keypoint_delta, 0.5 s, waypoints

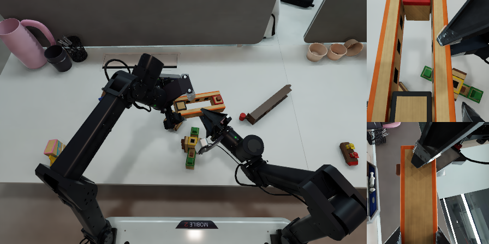R 37 640 359, -70 -16 70, 20 -98 -2, 31. L -37 617 368, 54 82 20, 26 6 -96, 82. Camera 865, -4 89 46, 100 4 0

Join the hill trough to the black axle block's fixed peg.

R500500500507470499494531501 L502504503483500553509505451
